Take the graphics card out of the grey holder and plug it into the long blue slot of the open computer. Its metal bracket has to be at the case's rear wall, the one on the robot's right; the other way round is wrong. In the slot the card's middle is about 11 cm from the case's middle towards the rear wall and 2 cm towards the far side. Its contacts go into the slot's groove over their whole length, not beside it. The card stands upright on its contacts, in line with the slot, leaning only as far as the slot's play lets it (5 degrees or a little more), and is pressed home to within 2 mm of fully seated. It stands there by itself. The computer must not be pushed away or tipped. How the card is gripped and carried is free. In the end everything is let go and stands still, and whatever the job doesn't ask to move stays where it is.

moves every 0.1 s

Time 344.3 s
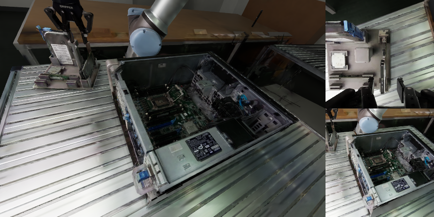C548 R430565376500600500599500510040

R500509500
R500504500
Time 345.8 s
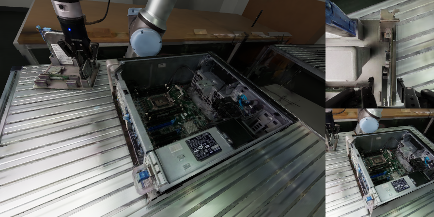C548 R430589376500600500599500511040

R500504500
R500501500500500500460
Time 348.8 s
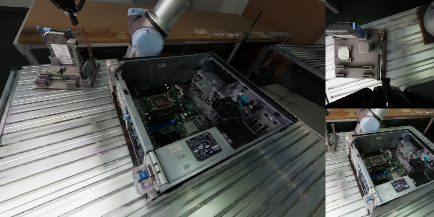C548 R433547374500600500599500514001

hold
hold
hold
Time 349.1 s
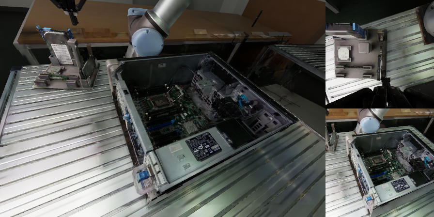C548 R433547374500600500599500514001

R499508501500500500540
R498516502500501500540
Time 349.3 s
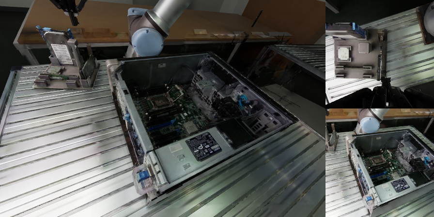C548 R433549374500600500599500514008

R496530503498502499539
R495538504497503499526
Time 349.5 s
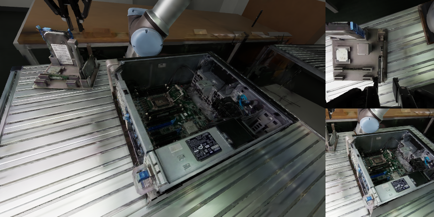C548 R432554375500600499599500513032

R495540504497502499514
R495536504
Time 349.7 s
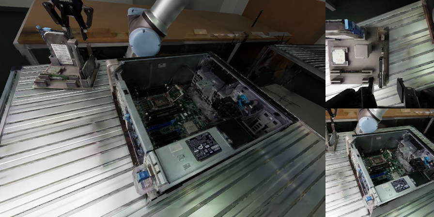C548 R431561375501600497599500511040

R497526503
R498519502
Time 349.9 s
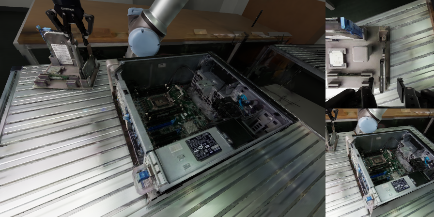C548 R430566376501600497599500511040

R499509501
R499504500
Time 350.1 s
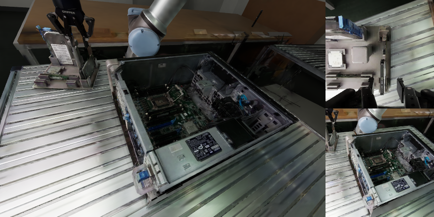C548 R430567376501600497599500511040

hold
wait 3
R500511500
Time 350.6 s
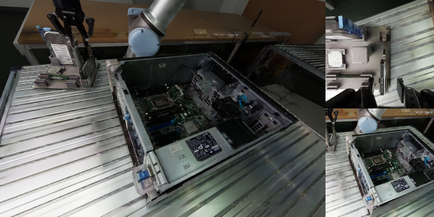C548 R430568376501600497599500511040

R500521500
R500537501
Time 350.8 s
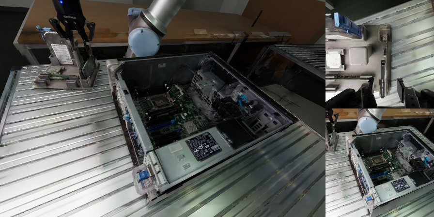C548 R430572376501600497599500511040

R500544500501501500500
R500543500
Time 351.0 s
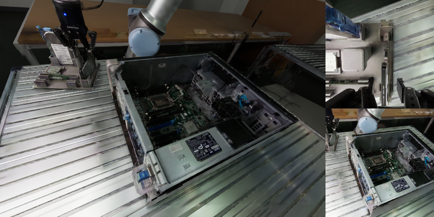C548 R430581376501600497599500511040

R501537500
R500525501
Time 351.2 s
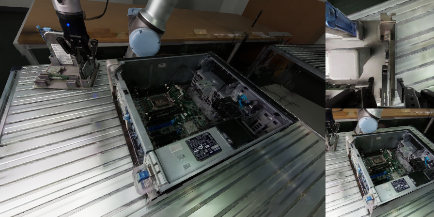C548 R430587376501600498599500510040

R501520501
R501509501
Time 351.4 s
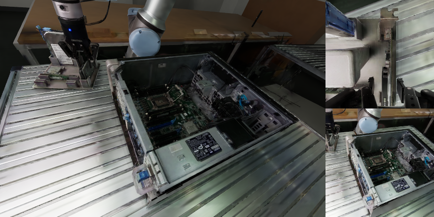C548 R430590376501600498599500510040

R501505501
R500501500500500500460
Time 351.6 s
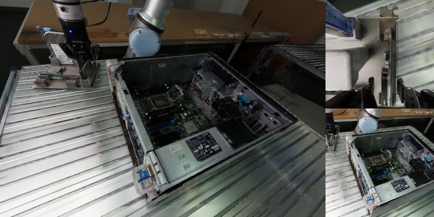C548 R430590376501600498599500510040

R500501500500500500460
R501501500500500500461
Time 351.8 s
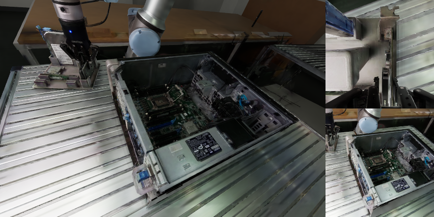C548 R430590376500600498599500510019

R501500501500500500477
R501500501500500500485
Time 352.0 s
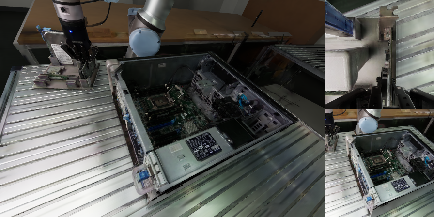C548 R430590376500600498599500510015

R501500500500500500485
R500501500500500500485
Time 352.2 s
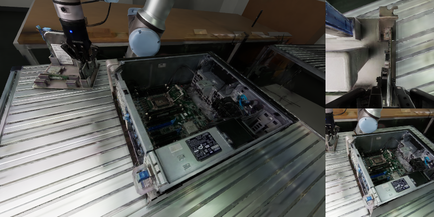C548 R430590376500600498599500510015

hold
hold
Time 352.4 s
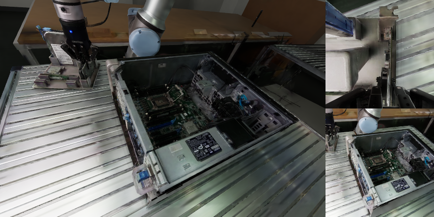C548 R430590376500600498599500511015

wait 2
R500493500
R501487500
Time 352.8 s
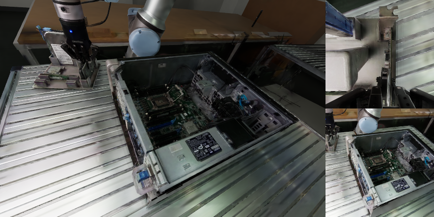C548 R430589376501600498599500511015

R500479500
R499478500
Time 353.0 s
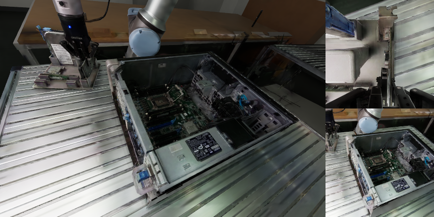C548 R430587376501600498599499511015

R499485500
R499493500
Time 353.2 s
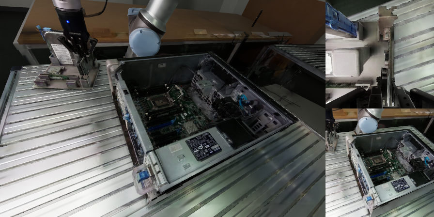C548 R430583376501600498599500510015

hold
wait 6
R500491500
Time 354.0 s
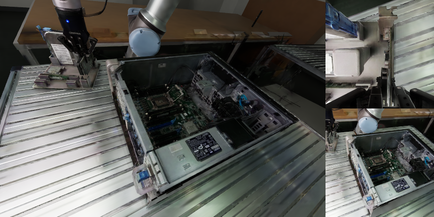C548 R430583376501600498599500511015

R500482500
R499463500
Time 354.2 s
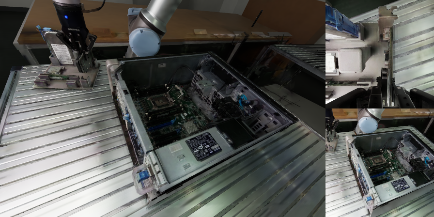C548 R430578376501600498599500511015

R500452500
R500434500
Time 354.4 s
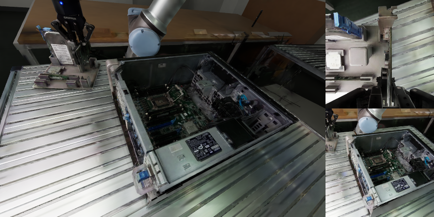C548 R430569376501600498599500511015

R502427499
R517428489500494500490
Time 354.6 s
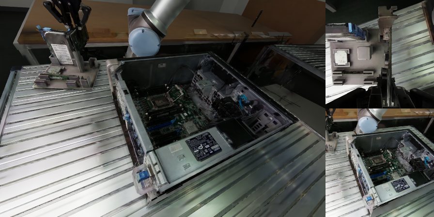C548 R431555376501600498599500511015

R533438479500489500490
R553464466501478501490
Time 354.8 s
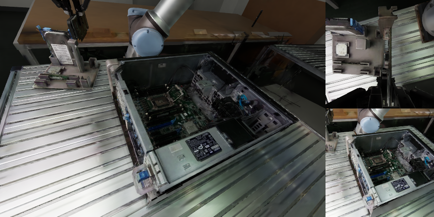C548 R438544371501600498598500520015

R561483460501471502490
R564499459501464502490
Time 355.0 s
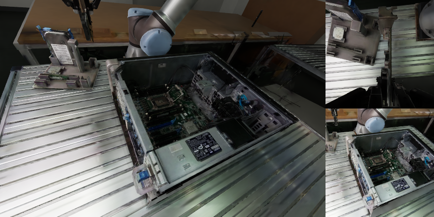C548 R449542364500600499592501539015

R559499462501463502490
R554500465501462502490
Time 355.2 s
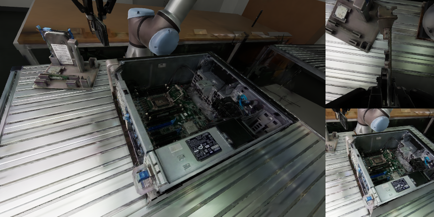C548 R460542357499600499580502560015

R551500466501462502490
R549501468501462502490
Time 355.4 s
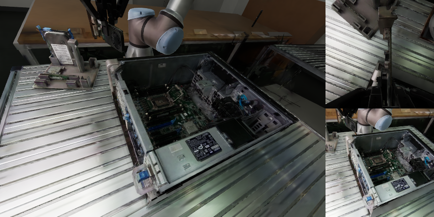C548 R469542351498600499563502578015

R548500469501462502490
R549500469501462503490
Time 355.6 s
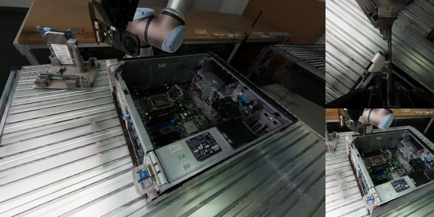C548 R478542345496600499542502591015

R549500468501462503490
R552501466502462502490
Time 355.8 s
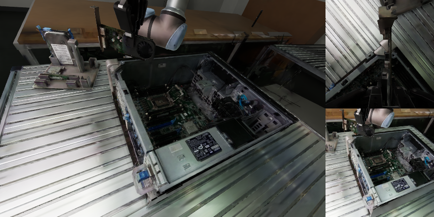C548 R487542339495600499519502598015

R553501465502462502490
R559501461502463502490
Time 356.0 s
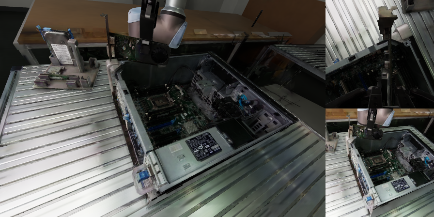C548 R497542332494600499495501600015

R564501459501464502490
R562511460501472501490
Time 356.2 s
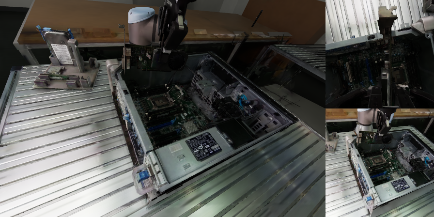C548 R509542325493600498473500596015

R557521463500478501490
R538535474500489501490
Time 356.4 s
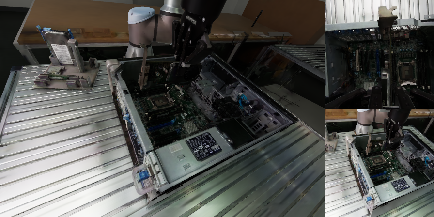C548 R519547318493600497461500592015

R523541483500494501490
R507538494
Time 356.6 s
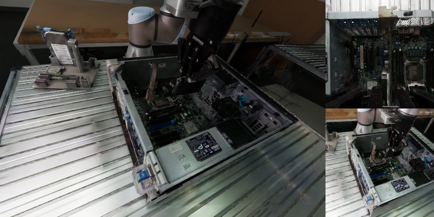C548 R522554316492600497459500591015

R503530498
R500516501
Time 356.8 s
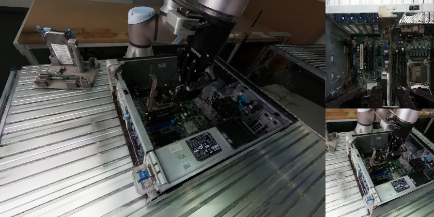C548 R522559315492600497459500591015

R500508501
hold
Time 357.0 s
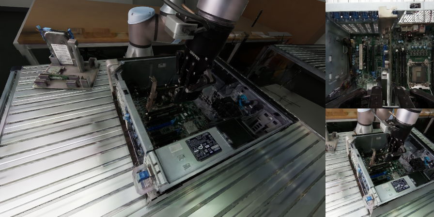C548 R522559315492600497459500591015

hold
R499508499
R498515499
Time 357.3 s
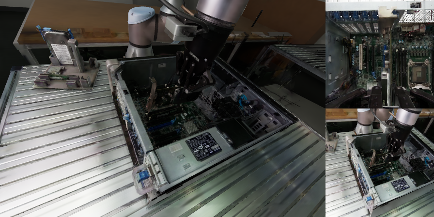C548 R522561315492600497459500591015

R496524498
R496528498501500499490
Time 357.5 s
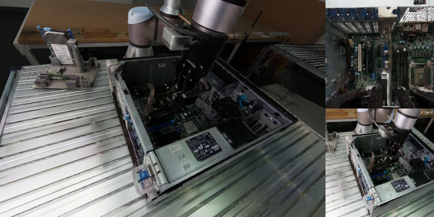C548 R521565315492600497459500591015

R495529498
R496527498
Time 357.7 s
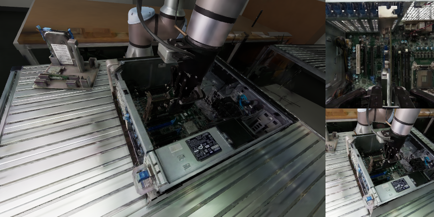C548 R521571314493600497459499591015

R496524498
R497523498
